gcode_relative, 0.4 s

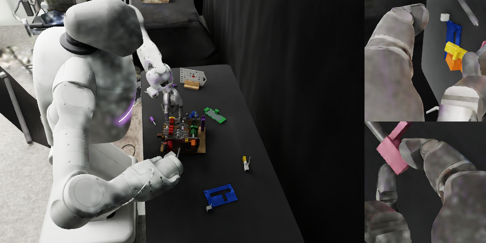R 292 -228 91, 55 58 -60, 82 -26 50, 12, tips -41 -84 194, -41 -104 194, -24 -78 97, -5 -82 91, 16 -87 80. L 305 6 180, -32 -85 -41, 64 13 -76, 48, tips -50 67 199, -48 124 199, -25 77 99, -5 79 94, 14 83 85. Camera 259 -829 1058, 8 68 -73, 99 -12 0

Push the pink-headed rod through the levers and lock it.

T1 G91 G1 X1.0 Y7.7 Z0.2 A-0.3 B-0.2 C1.7 S0.0
T2 G91 G1 X-2.2 Y-1.9 Z-0.9 A0.7 B1.5 C2.0 S49.3
